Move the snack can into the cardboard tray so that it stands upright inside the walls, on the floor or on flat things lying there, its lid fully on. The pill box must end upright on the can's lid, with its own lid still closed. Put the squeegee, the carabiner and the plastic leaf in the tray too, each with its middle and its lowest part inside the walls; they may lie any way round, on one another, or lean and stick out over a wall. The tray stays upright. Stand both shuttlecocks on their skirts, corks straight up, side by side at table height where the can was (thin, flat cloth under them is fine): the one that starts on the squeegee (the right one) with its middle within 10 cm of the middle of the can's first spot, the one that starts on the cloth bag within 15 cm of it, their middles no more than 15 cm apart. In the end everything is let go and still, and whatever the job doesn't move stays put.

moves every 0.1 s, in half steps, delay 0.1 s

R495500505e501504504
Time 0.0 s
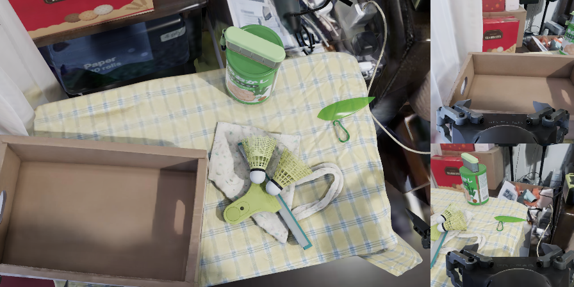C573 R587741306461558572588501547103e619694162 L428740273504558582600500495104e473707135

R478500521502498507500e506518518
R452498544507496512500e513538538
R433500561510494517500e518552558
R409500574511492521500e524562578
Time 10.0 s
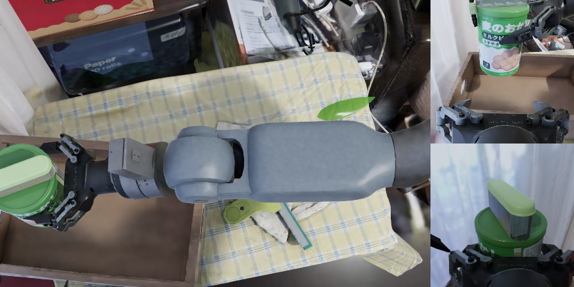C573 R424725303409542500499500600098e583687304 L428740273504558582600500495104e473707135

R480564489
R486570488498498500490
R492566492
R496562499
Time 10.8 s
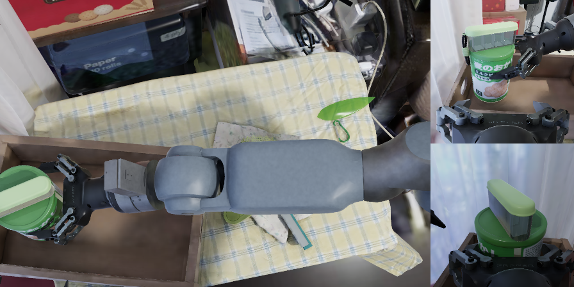C573 R420745301409542497497499600098e577694301 L428740273504558582600500495104e473707135

R499524496
R499526498
R499522498
R499518498e497518489
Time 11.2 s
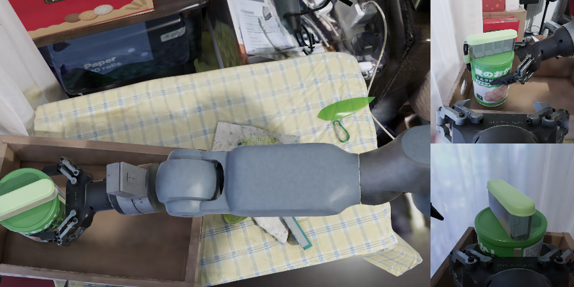C573 R420749301409542497497499600098e577695300 L428740273504558582600500495104e473707135

R499518496e499518489
R497514495
R497510497
R497512497
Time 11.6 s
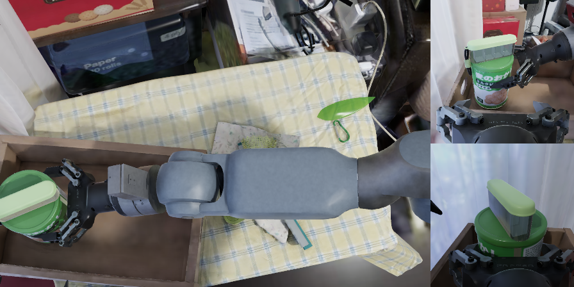C573 R420751301409542497497499600098e577697299 L428740273504558582600500495104e473707135

R499510496
R499508496
R499504496
R499504496
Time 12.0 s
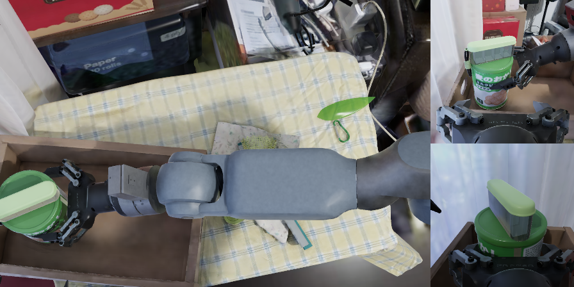C573 R420752301409542497497499600098e576698298 L428740273504558582600500495104e473707135

R499504496
R499504496
R499502496
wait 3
R500500500500500500514
R500500500500500500506
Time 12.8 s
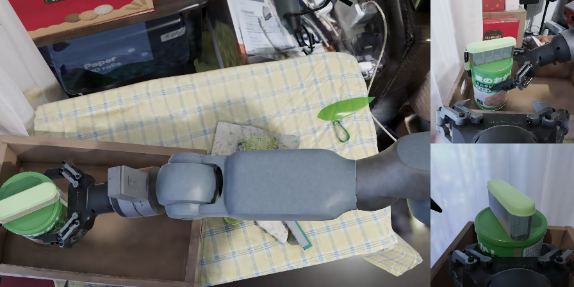C573 R420753301409542497496500600098e576698298 L428740273504558582600500495104e473707135

hold
hold
hold
hold
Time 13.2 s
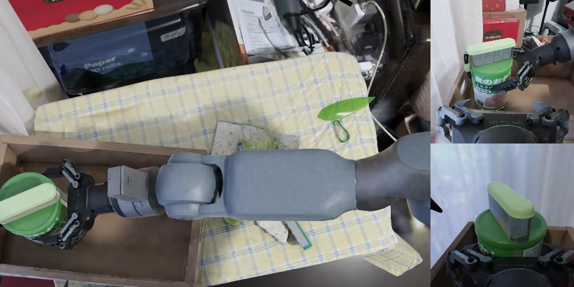C573 R420752301409542497496500600102e577698298 L428740273504558582600500495104e473707135

hold
R514494501
R529486501
R559466504
R579448507
R581428508
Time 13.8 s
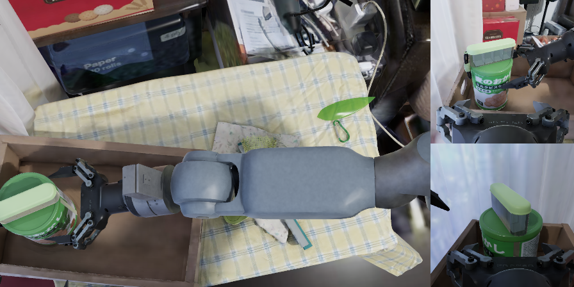C573 R428749301409542497496500600102e584696299 L428740273504558582600500495104e473707135

R572416500
R556398498502498500500
R549394500
R543398501503488497484e544452507
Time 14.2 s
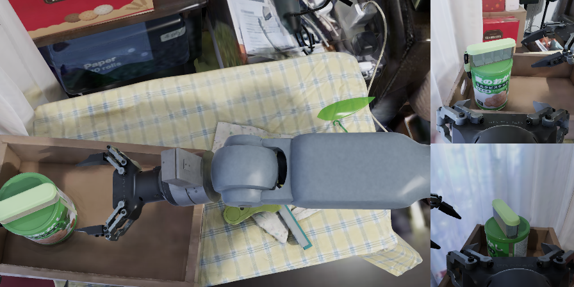C573 R442733302410543497497500600102e600687300 L428740273504558582600500495104e473707135

R545416501502480492484e534444511
R542428513505476487463
R544440515506472483472
R538446520506472483460
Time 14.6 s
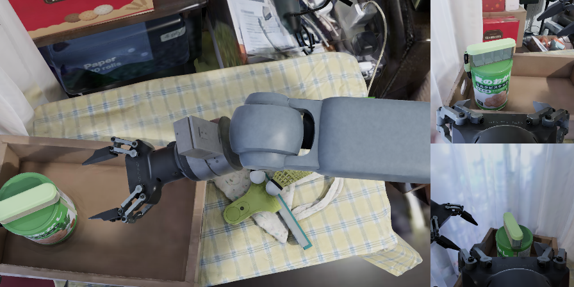C573 R451718300415550483480500598073e605675303 L428740273504558582600500495104e473707135

R539454526506474483473
R530466522505480487474e487420517
R518476517504488491486e489432512
R510492509503494495493
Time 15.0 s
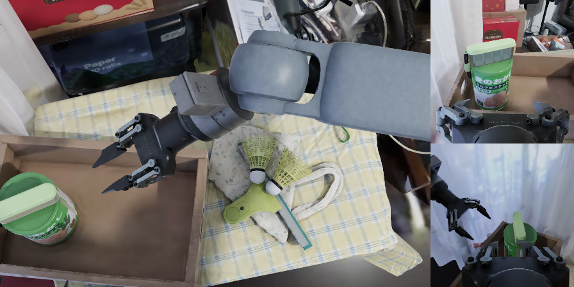C573 R458709303424558470463500593035e604661307 L428740273504558582600500495104e473707135

R500496506
hold
hold
hold
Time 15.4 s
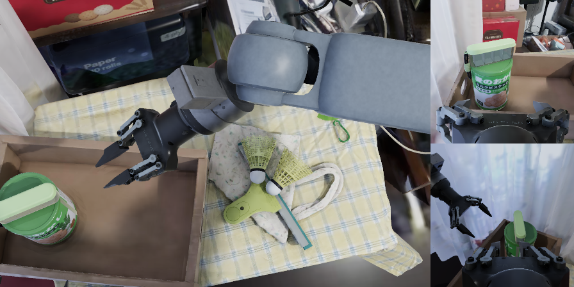C573 R459708304426560470462499592031e603657308 L428740273504558582600500495104e473707135

hold
R516520517503502495500e504494499
R560568556513502481500e517482496
R627626610524504463500e533466490
R700664658532508446500e548454483
R640604606519508464500e534470488
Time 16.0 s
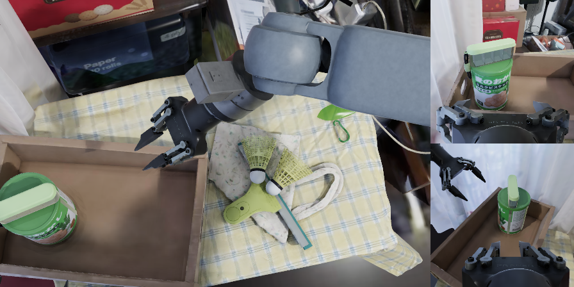C573 R476726318439576479461495592031e607652306 L428740273504558582600500495104e473707135

R679596609519508459500e537468485
R770616632524504438500e545454476
R712582607516510454500e538468481
R713552587511510457500e534470480
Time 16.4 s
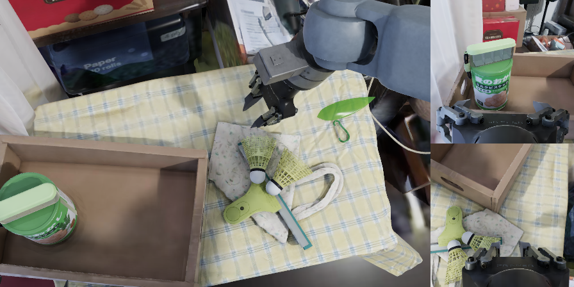C573 R519749342468595494463494593031e615645303 L428740273504558582600500495104e473707135

R762548581511506447500e537466476
R701534563507512463500e534478480
R646512535505508472500e522484485
R612504522504502476500e513486489
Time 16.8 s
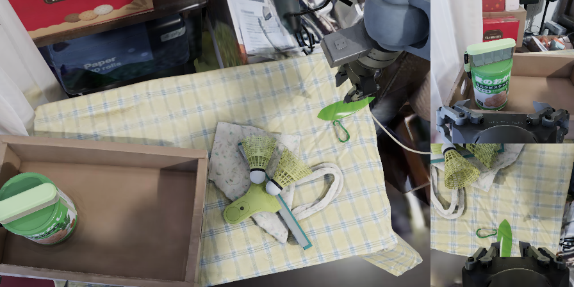C573 R560757355497600501466498594031e621640299 L428740273504558582600500495104e473707135

R577504513501504486500e513492491
R516500504
hold
hold
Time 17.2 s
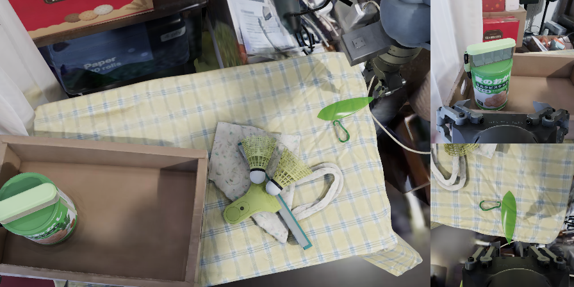C573 R572758357505600502467500594031e622639298 L428740273504558582600500495104e473707135

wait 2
R501512502
R505524503500502502500
R512542503
R514550503500504500500
R510536502
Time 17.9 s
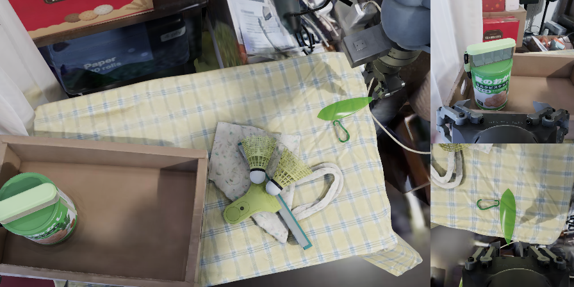C573 R573763358504600502468500595031e622641299 L428740273504558582600500495104e473707135

R504530499
R502530500
R502532499
R502524499
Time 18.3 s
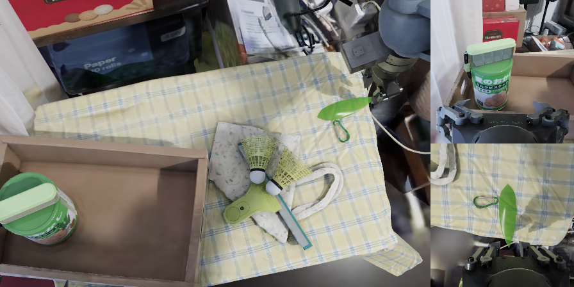C573 R574769358505600502469500595031e621644300 L428740273504558582600500495104e473707135

R502518500
R500518498
R500516498
R500516498
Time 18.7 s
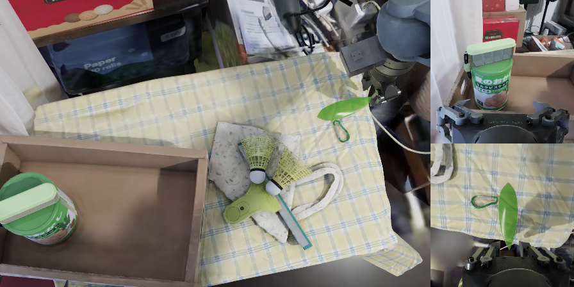C573 R574772359505600502469500595031e620646300 L428740273504558582600500495104e473707135

R500512500
R500512500
R500510500
R500508498
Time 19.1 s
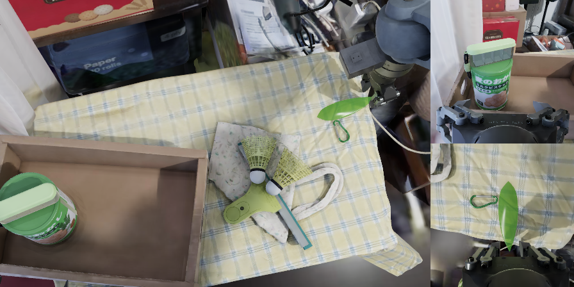C573 R575774359505600502469500595031e619647301 L428740273504558582600500495104e473707135

R499506498
R499506498
R499504498
hold
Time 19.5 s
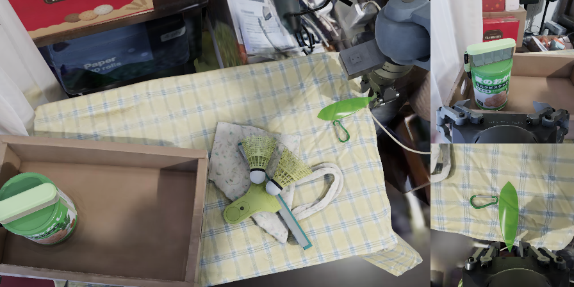C573 R574775359505600502469500595031e619648301 L428740273504558582600500495104e473707135

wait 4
R500504498
R500504498
R500504498
R500506498
R500504498500500500475
R500504498500500500475
R503504495498500500483
R503504495498500500492
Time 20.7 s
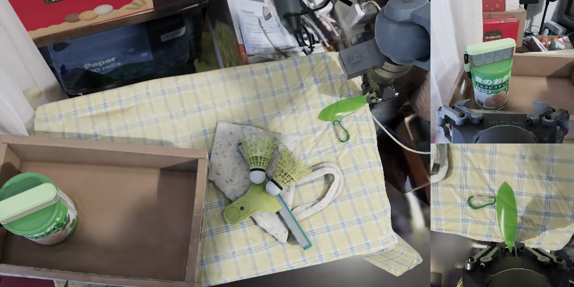C573 R574775359504600503469499595015e619648301 L428740273504558582600500495104e473707135

R503504495498500500492
R503504495498500500492
R501504494
R503504495
R503504495
R501504494
R501504494
R503504495
R503504495
R503504495
R501504494
R501504494
R503504495
R503504495
R503504495
R501490494
R501476494
R500442498
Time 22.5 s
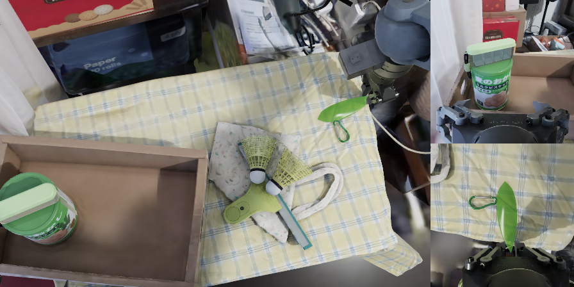C573 R574775358504600501469500595015e620647300 L428740273504558582600500495104e473707135

R500414506
R488400507
R479400501
R469404498
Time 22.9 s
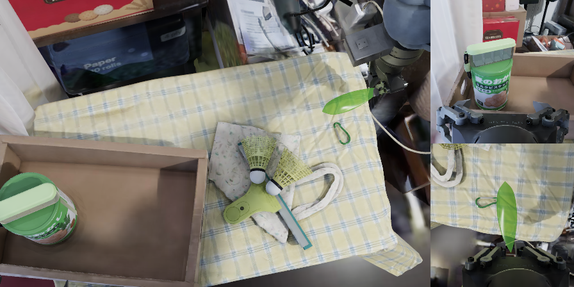C573 R573760358505600501469501595015e622640298 L428740273504558582600500495104e473707135

R466408498
R471430499
R479450501
R490474499
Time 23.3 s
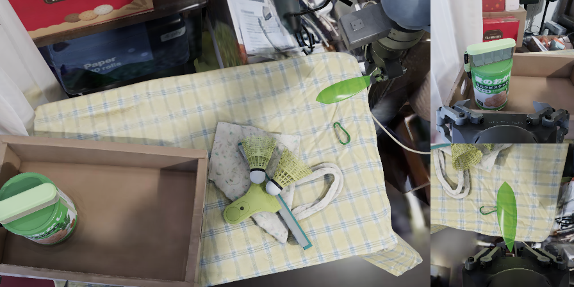C573 R568745357505600501469500595015e623633297 L428740273504558582600500495104e473707135

R495486503
R498494501
R498494501
R497494503
R497494503
R497494503
R500496502
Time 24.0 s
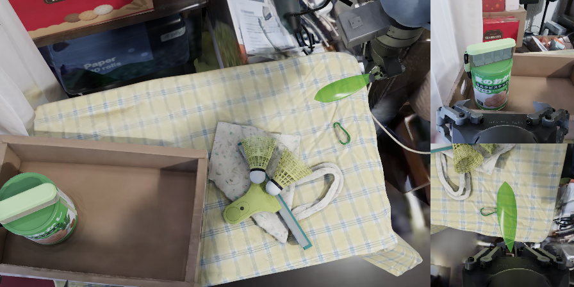C573 R567743357505600501469500595015e622632297 L428740273504558582600500495104e473707135

hold
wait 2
R473498501502488500490e488500507
R398498497506458501490e456506528
R298500476511420505490e411514550
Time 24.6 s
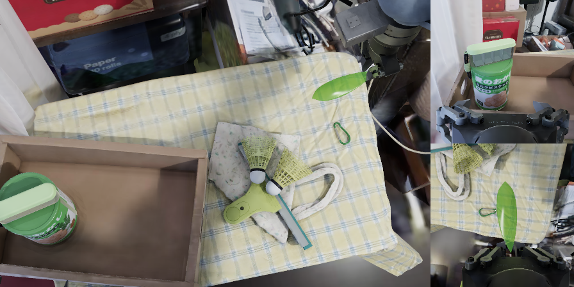C573 R563742358504600504462498593015e619632298 L428740273504558582600500495104e473707135

R212504430510390509490e375526563
R170504376509374515490e351540559
R297504404503424511490e407530532
R313498376503428513490e410534523
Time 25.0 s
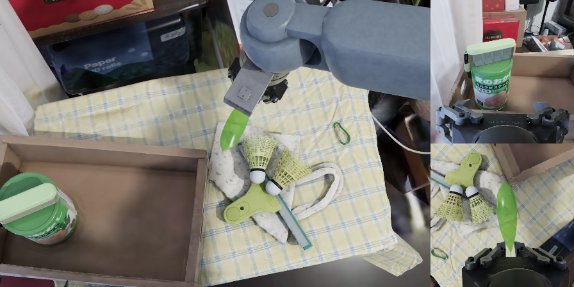C573 R509741343492599510411488544015e596637308 L428740273504558582600500495104e473707135

R287488347508410517490e392542520
R330490358501432513490e410532514
R391490386499452510490e439526505
R424490425502464509490e458522502
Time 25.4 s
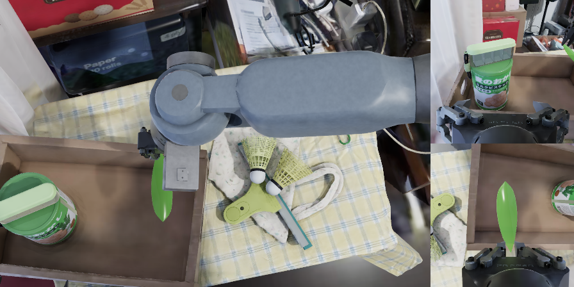C573 R476739319479598507402479497015e579643312 L428740273504558582600500495104e473707135

R442494434498476508490e467514502
R491502485
R502504500
R502504500
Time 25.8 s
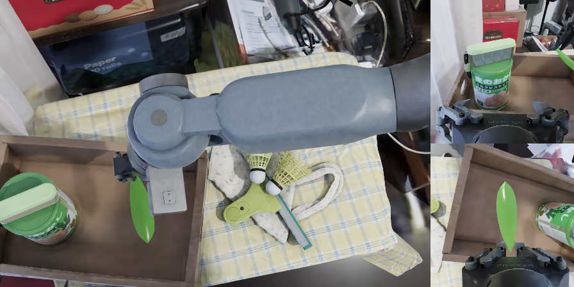C573 R467737310475597504404475484015e574645312 L428740273504558582600500495104e473707135

R502504500
R502504500
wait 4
R500520500
R500542500
R502564499
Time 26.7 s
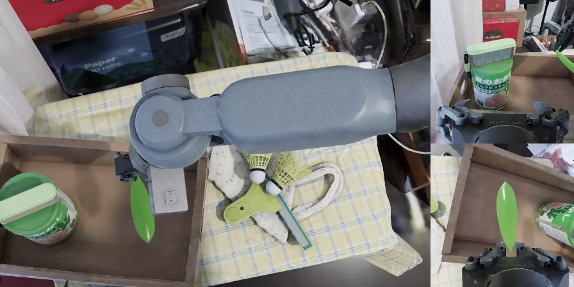C573 R467740310474597504404475484015e574646312 L428740273504558582600500495104e473707135

R499572496
R499568496
R499568498e492552498
R498570500e493558496
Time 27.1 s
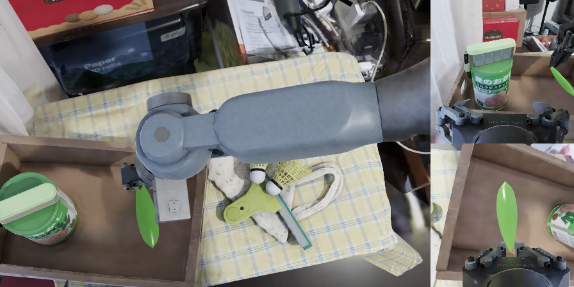C573 R467754310474597504404475484015e573654312 L428740273504558582600500495104e473707135

R499568496
R499562496
R498562500
R499546498
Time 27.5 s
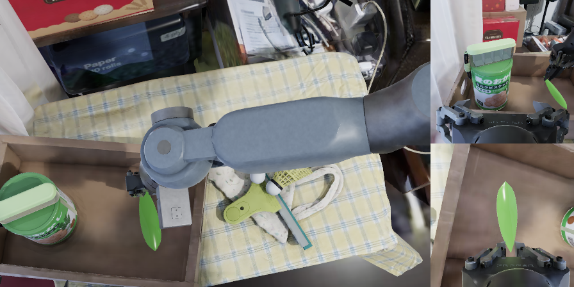C573 R467767310474597504404475484015e572662311 L428740273504558582600500495104e473707135

R499524498e500532494
R496506499502500500514e503522497
R499502498500500500514
R500498502500500500512
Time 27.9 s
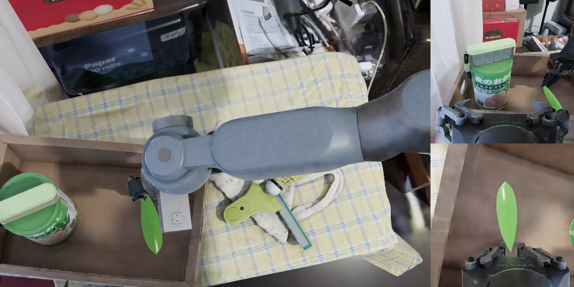C573 R467772310475597504404476484020e571667310 L428740273504558582600500495104e473707135

hold
hold
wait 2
R500478500
R500460500
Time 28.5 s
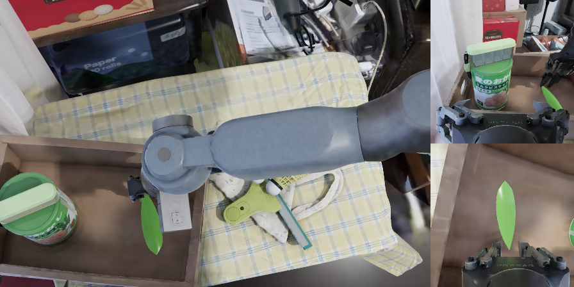C573 R467771310475597504404476485028e572667310 L428740273504558582600500495104e473707135

R496420501
R496394499
R500376502e523452506
R508378502e528452505
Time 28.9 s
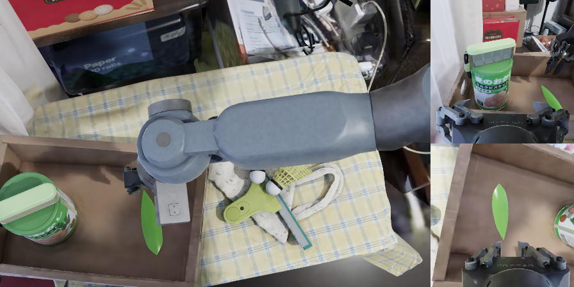C573 R468755310475597504404476485028e574659312 L428740273504558582600500495104e473707135

R522384503500498502507
R532386506502498500507
R529414507502500500507
R516440502
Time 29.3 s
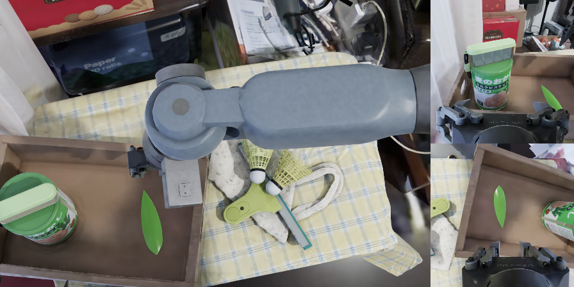C573 R473733312475597504404476485034e581650312 L428740273504558582600500495104e473707135

R511474499e511470499
R502490499e502478499
hold
hold
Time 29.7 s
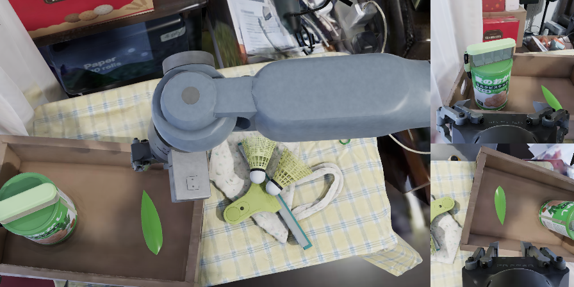C573 R475728312475597504404476485036e584645312 L428740273504558582600500495104e473707135

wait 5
R517510513498510500500e513496499
R567534546489536495500e547490493
R640564591478574490500e593482484
R705584628474606489500e627478470
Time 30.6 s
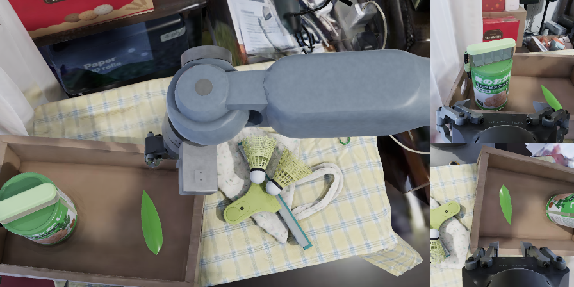C573 R483733316477597502403477504036e590643310 L428740273504558582600500495104e473707135

R753592632477622486500e644476454
R782590610479628484500e641480441
R778580574482618483500e626486435
R740564540485596484500e600492441
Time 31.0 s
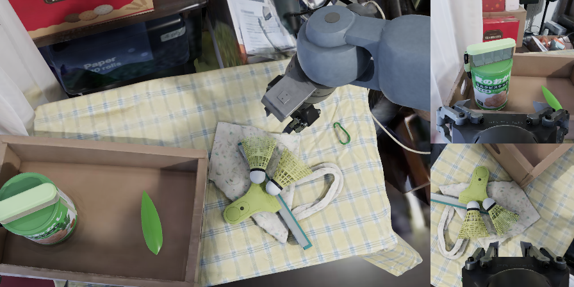C573 R534751339487599500439492579036e615640302 L428740273504558582600500495104e473707135

R651540513490560489500e559496461
R561516505497524497500e523498483
R509500504
R501498502
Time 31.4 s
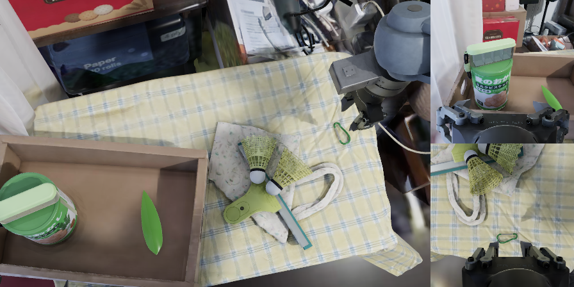C573 R560758342493600498471500596036e627639295 L428740273504558582600500495104e473707135

hold
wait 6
R500512498500498500509
R502524499500498500509
R507542496499496498521
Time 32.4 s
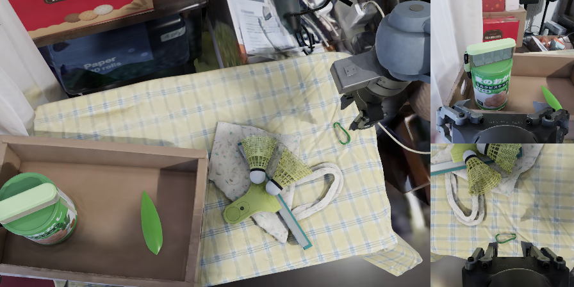C573 R560759342492600499471499596041e627639295 L428740273504558582600500495104e473707135

R509554496500496498516
R505558495500498500513
R503556495498498500505
R500542498e480510515
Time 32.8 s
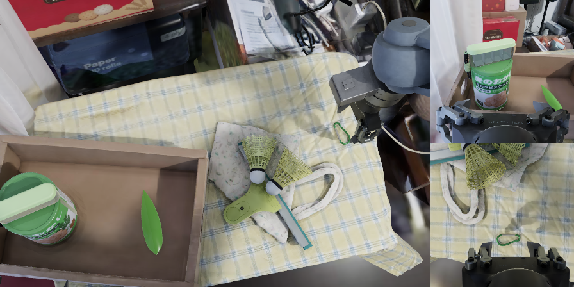C573 R561769342492600498469499595060e626643296 L428740273504558582600500495104e473707135

R498532500e480504514
R501518502
R500512502
R500510500
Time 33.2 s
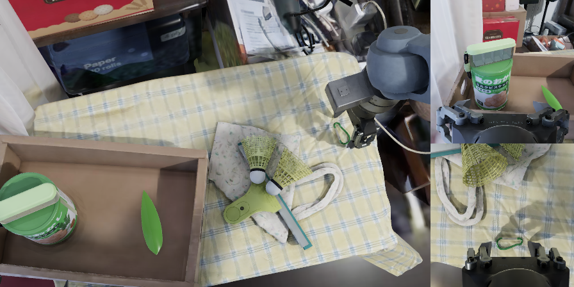C573 R561774342493600498468499595061e623645298 L428740273504558582600500495104e473707135

R498508500
R500504500
R500504500
R500504500500500500473
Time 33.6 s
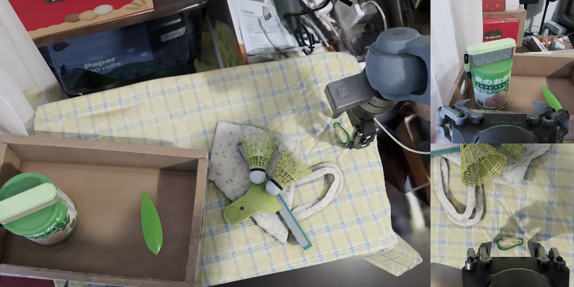C573 R561775342493600498468500595061e623645298 L428740273504558582600500495104e473707135

R500504500500500500473
R500502500500500500480
R500502500500500500490
R500502500500500500490
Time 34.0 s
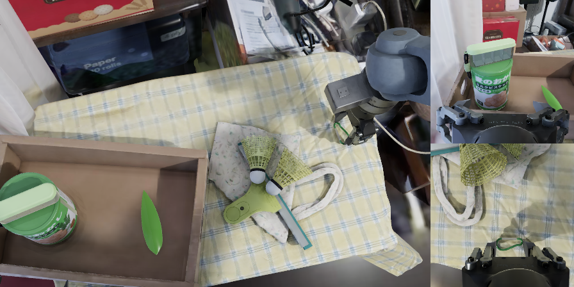C573 R561775342493600498468499595045e623644298 L428740273504558582600500495104e473707135

R500502500500500500490
R500488498
R500474498
R498440500e506458491
R497418503e510446486
R487404503
R480404497
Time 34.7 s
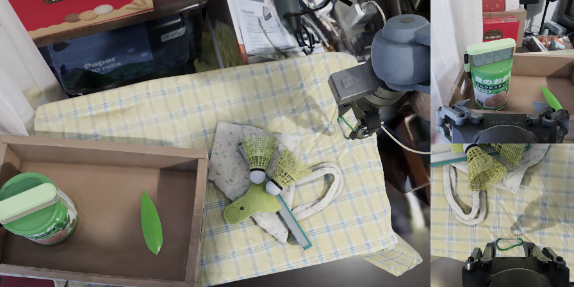C573 R560763341493600498469500595045e624638296 L428740273504558582600500495104e473707135

R468408494
R462410495
R470434495
R478454497e486464497
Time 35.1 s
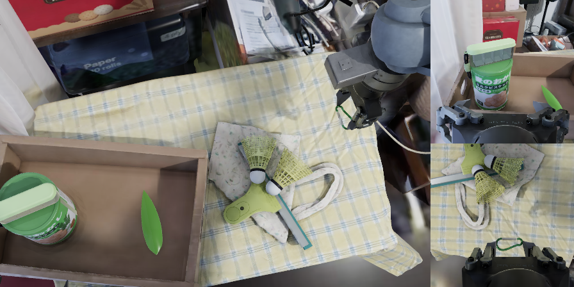C573 R555747340493600498469500595045e625630294 L428740273504558582600500495104e473707135

R490478498e488474499
R495488503
hold
R498496500
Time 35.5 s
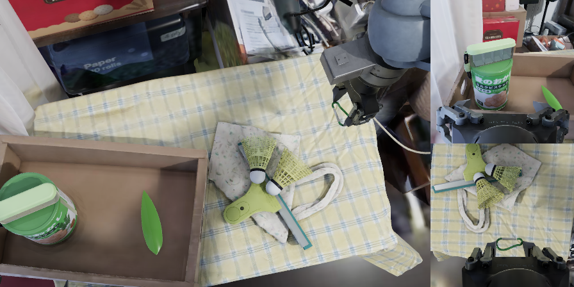C573 R554743340493600498469500595045e624626294 L428740273504558582600500495104e473707135

R498496500
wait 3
R479500501502492500490e488500507
R420500498507468506490e463506526
R339502482511436513490e426516547
